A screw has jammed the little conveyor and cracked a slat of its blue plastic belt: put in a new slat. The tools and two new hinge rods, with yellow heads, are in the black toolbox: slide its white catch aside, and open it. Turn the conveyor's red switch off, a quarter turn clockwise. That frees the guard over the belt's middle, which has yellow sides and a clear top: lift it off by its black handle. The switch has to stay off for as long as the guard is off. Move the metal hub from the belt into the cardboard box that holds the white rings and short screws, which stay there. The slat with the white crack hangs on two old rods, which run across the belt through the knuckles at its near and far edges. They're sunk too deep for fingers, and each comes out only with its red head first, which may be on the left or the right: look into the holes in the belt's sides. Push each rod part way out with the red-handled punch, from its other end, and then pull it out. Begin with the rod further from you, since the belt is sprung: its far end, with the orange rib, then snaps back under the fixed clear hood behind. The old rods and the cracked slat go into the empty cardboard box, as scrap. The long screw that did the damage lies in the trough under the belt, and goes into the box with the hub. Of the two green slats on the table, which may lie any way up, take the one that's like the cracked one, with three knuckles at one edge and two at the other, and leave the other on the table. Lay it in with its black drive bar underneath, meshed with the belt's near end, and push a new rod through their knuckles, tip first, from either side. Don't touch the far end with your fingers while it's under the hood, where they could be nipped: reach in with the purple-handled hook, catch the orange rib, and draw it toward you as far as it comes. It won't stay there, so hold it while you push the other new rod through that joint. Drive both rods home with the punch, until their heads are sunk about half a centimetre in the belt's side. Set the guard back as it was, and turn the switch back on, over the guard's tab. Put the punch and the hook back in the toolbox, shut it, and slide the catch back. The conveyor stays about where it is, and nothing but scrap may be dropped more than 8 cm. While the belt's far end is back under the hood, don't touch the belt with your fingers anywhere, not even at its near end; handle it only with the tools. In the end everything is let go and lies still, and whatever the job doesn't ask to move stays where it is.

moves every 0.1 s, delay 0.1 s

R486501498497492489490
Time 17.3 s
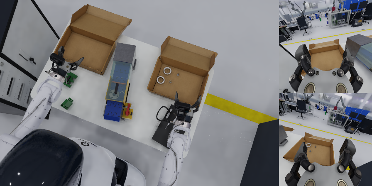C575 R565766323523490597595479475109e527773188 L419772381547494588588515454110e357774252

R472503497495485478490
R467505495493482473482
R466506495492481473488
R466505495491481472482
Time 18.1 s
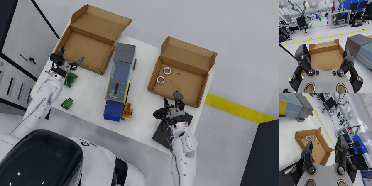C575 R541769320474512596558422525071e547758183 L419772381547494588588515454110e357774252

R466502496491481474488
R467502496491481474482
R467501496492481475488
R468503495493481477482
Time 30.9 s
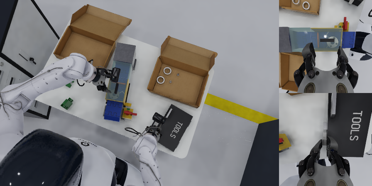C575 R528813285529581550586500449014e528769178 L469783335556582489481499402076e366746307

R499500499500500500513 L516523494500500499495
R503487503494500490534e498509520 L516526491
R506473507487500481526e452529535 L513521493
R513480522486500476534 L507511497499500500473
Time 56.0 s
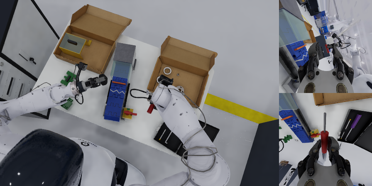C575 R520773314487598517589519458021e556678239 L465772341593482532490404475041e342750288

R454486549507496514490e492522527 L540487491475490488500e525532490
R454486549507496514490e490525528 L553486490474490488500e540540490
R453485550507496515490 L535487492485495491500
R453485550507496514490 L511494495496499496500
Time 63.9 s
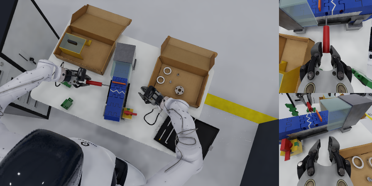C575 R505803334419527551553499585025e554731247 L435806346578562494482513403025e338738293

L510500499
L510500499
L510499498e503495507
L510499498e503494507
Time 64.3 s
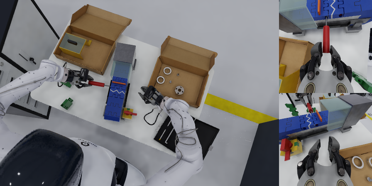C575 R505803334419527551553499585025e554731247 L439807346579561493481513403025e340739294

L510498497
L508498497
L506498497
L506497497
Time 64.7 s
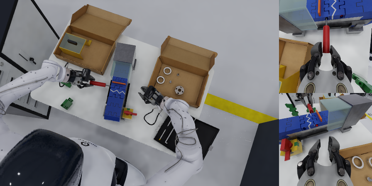C575 R505803334419527551553499585025e554731247 L440807346578562493482513403025e340738295

L506497497
L506497497
L506497497
L506497497
L506497497
L506497497
L506497497
L506497497
L506497497
L506497497
L498497498
L490497500
L491497499
L496499499
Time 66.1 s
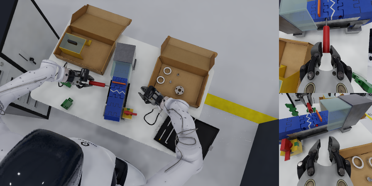C575 R505803334419527551553499585025e554731247 L439806346579561493481513403025e340737295

L505498498
L509498497
L511498497e504497506
L512498497e504496506
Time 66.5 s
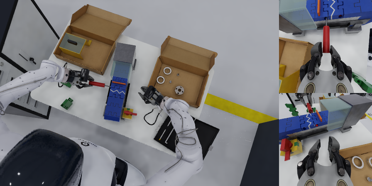C575 R505803334419527551553499585025e554731247 L440806345579561493481513403025e339737295

L507499498
L505499498
L503498498
L503498498
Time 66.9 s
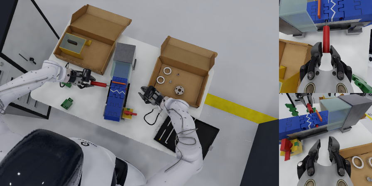C575 R505803334419527551553499585025e554731247 L442806345579561493481513403025e340736296

L502499498
L502499498
L502499498
L502499498
L502499499
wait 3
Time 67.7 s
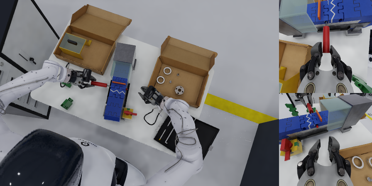C575 R505803334419527551553499585025e554731247 L442806345579561493481513403025e341736296

hold
R495501500505495494500 L503500499
R490501501509490489500 L506500498
R488500502510488487500 L508500498
R489500502510489487500 L508500499
R489500501510489487500 L505500499
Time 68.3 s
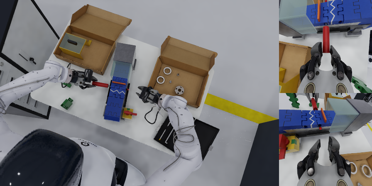C575 R501804335417533544540482590025e552729250 L444806344579561492481513403025e341737297

R488500501510488487500
R488500501510488487500
R488501501510489487500
R492501500506493492500 Le500494503
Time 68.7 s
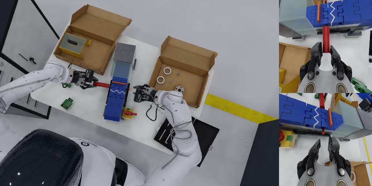C575 R496804335418543537520462590025e551725253 L445806344579561492481513403025e342737297

R497500499502498498500 Le500494503
R501501499
R502502499
R503502499
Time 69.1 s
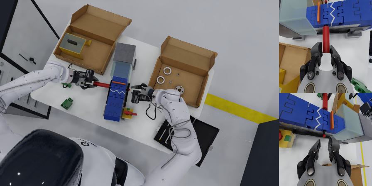C575 R494803336418545535515458590025e550724254 L446806344579561492481513403025e342736298

R503502499
R502502499
hold
hold
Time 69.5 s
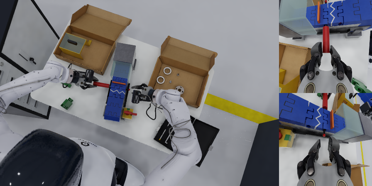C575 R495804335418545535515458590025e550724254 L445806344579561492481513403025e342736298

hold
hold
R493501501
R485502501
R481500501
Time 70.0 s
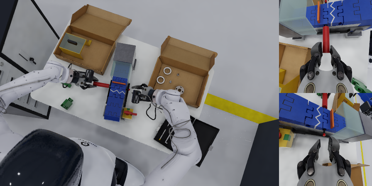C575 R494805336419546536516458589025e550724254 L445806344579561493481513403025e342736298

R483498502
R491498502500499500476
R494499501500499500476
R496499500500500500487
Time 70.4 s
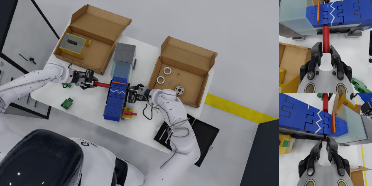C575 R490805336418546535515458590011e549724255 L445806344579561492481513403025e342736298

R497499500500500500493
R497499500500499500493
R497499500500499500493
R497499500
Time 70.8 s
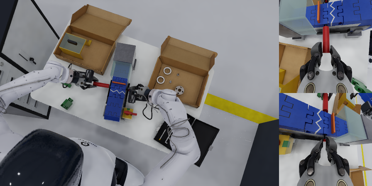C575 R490805336418546535515458590009e549724255 L445806344579561492481513403025e342736298

R497499500
R498499500
R498499500
R498499500
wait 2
R504499499
R510499498
R520500496
R531501496
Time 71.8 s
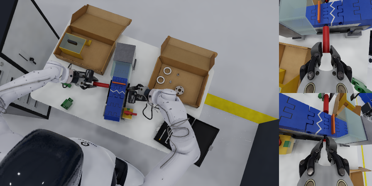C575 R489804335417545534514458590009e549724255 L445806344579561492481513403025e342736298

R541501496
R545503496499503498493
R522482489497510501493
R504460483495518503493
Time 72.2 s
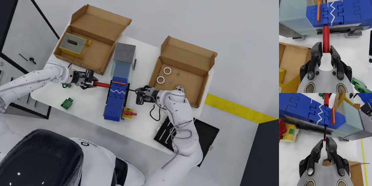C575 R500803333418545535517460590008e553723251 L445806344579561493481513403025e341735298

R484451486495521506493e536477452 L488500502
R475455494496521507493e524489461 L475500505e490488497
R460468503495522508493 L464501503e484484493
R451480510494523507493 L461501500
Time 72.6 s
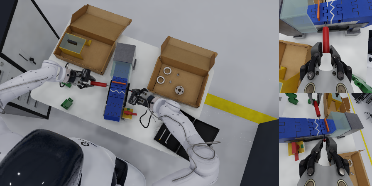C575 R493788330429544555546469583009e563716238 L440805345580560493481513403025e339733296

R444488511493522507493 L462494483
R442492511493521507493 L463489471
R446497517493521507493e473530530 L461486462
R449501521493520507493e465534533 L460485459
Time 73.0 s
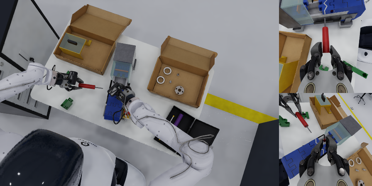C575 R472782336447543573574480565008e558720246 L424801339579561493481513403025e329724288

R458509531494517506493 L459485458
R465514540495513504493 L460485458
R475520548495514503493 L476492474
R477522551495514504493 L492499489
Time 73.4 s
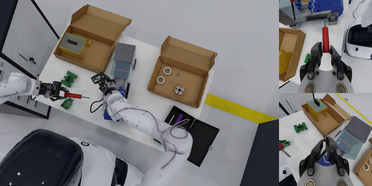C575 R454785350461545580587491548008e540731259 L409795324579561493481513403025e320710276

R476526554496514503493 L500501497
R476528558496514503493e424524517 L499501498
R482532543496511503493e433522508 L499502499
R493537527496510502493 L499502499
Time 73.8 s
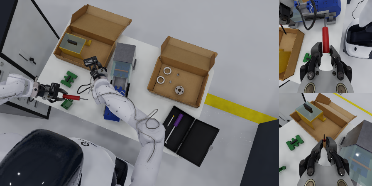C575 R442793371473547584594497533008e516739268 L408794323579561493481513403025e320708274

R502527512497506500493
R504512503499503500493
R507504501
R508505501
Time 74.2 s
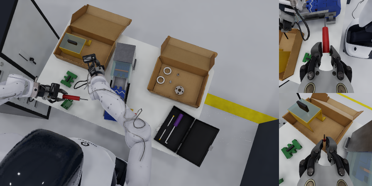C575 R440800376477549584596499527008e503743268 L408795322579561492481513403025e320708274

R508504501
R508504501
R506503500
R504502500
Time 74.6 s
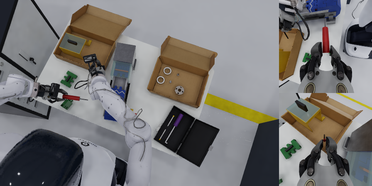C575 R441800376477549584596499526008e503743268 L408795322579561492481513403025e320708274

R502502500
hold
hold
hold
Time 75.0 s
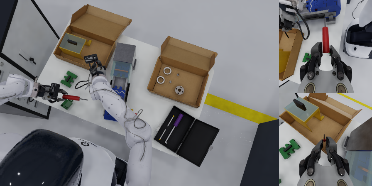C575 R442801376478549584597499526008e503743268 L408795322579561492481513403025e320708274

hold
R500500500500500500519
R500500500500500500519
R500500500500500500515
hold
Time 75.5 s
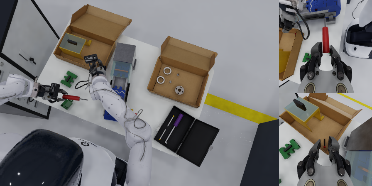C575 R442801376478549584597499526025e503743268 L408795322579561492481513403025e320708274

hold
hold
hold
hold
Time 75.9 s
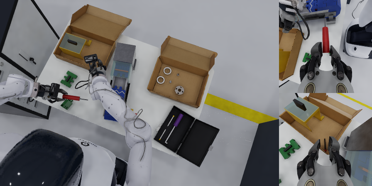C575 R442801376478549584597499526026e505743268 L408795322579561493481513403025e320708274

hold
R505477490499500501500
R510455480498501501500
R525442476495505506506 L513494503490495495490
R534444472491508511506 L526489505480490489490
R543447471490510513509 L533486508476489486490
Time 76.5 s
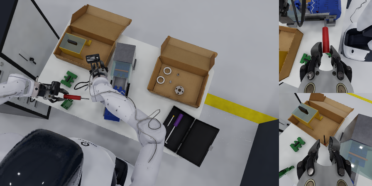C575 R449786367480555581598507520029e520738267 L411793322582556491487503401025e320710276

R543447471490510513506e548492480 L532486509476488486490
R546452471489510513507e543495476 L532486509476488486490
R549456473490511514505 L531488507476489486490
R555467474487513516500 L533489507476489486490
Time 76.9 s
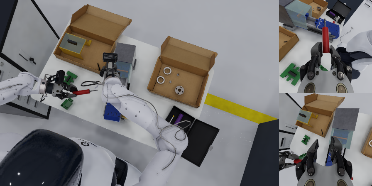C575 R467767355480564574596526502039e539734259 L425787326594534490501469405025e324718282

R558474476485514517500 L534488507475489487490
R563479478485515517500 L536487506475489487490
R565481478485515517500 L538486506476489486490
R544486489492510508500 L540486505476489486490
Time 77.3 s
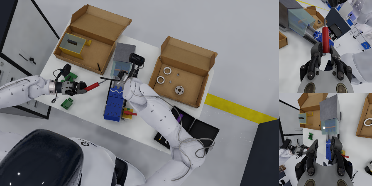C575 R489758345475575562585548476041e553729248 L440781329599512499507437423025e328725287

R518493498499504501500 L541486503475489486490
L541485501475489486490
L541486501475489486490
Re502491500 L544485501476489485490e520531504
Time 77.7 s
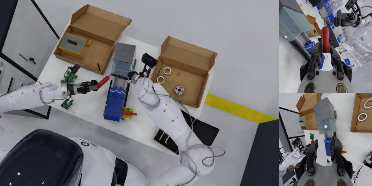C575 R497756343476576560581550469041e559723244 L456776332598495517503413452025e335734291

Re503489500 L547485500476489485490e524535503
R502499501 L550482501475489484490
L552481502475489485490
L553480502476489485490
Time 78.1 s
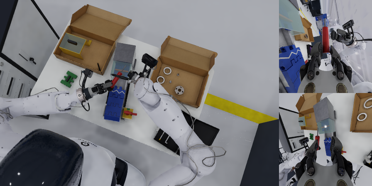C575 R497756343476576560581550469041e560721243 L475770334592485537490402485025e346747293

L553480502476489485490
Re502489500 L532487501486494491490
Re502490500 L510494500496498497490e510510496
R502500500 L498500504e500504496
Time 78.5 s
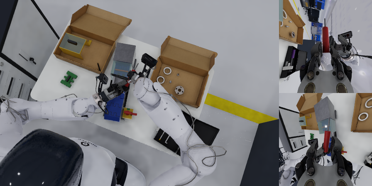C575 R497756343475576560581550470041e560719244 L492764334584483552475404509025e360758294

L499498501
L500497501
L500498501
L500498501
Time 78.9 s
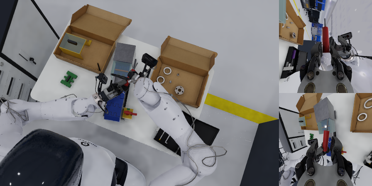C575 R497756343476576560581550469041e560719244 L491765334584483552475404509025e360758293

L500498500
hold
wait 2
R496511502499506500500
R492523505498512501500
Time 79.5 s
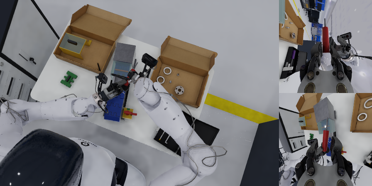C575 R497756343477576561580550467041e560718244 L491764335583483552475404509025e360758293

R487526503497507500500
R489520503e494492511
R494510503500500500469e497493506
R498503501500499500469
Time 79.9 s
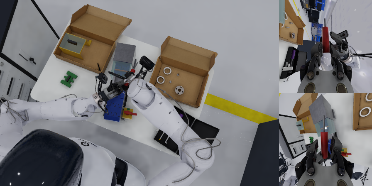C575 R494764345482577561577550460035e558716248 L491764334583483552475404509025e360759293

R500500500500500500480
R500500500500500500486
R500500500500500500486
R499500500500500500486
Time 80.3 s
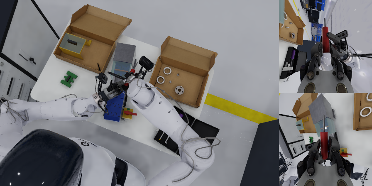C575 R493765345482577561577550460025e557715248 L491764335583483552475404508025e360759293

hold
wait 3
L500500500500500500514
L500500500500500500513
L500500500500500500511
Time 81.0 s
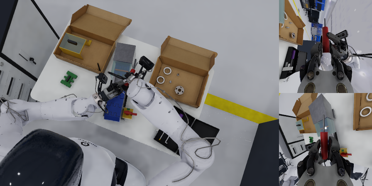C575 R493765345482577561577550460025e557715248 L491764334583483552475404509030e360759293

hold
hold
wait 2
L484505506
L467510512
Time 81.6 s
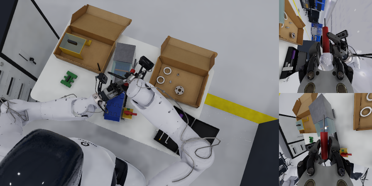C575 R493765345482577561577550460025e557715248 L491764334584482552474404509037e358758293

L460515511511503505500
Re500483502 L465515502522507510500
Re500479502 L467519499525507512496
R503499501 L469517498525507512500
